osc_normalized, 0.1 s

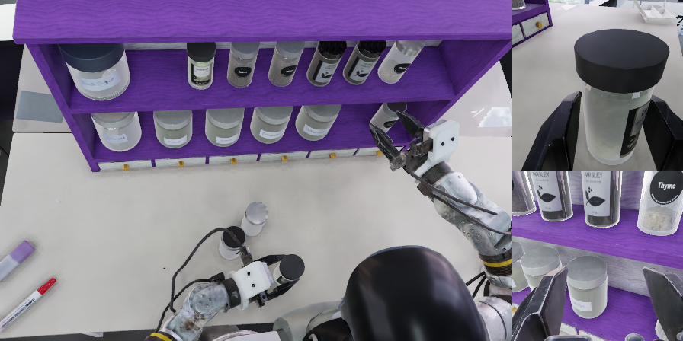R 347 -149 243, 91 39 -16, 39 -92 -1, 55. L 146 15 63, 28 -95 -15, -96 -28 0, 40. Camera 13 201 859, 38 -17 -91, -12 -98 13

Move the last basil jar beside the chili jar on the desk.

[-0.028, 0.049, -0.058, 0.000, 0.004, 0.057, -0.35, -0.007, 0.040, -0.004, 0.000, 0.000, 0.000, 1.00]
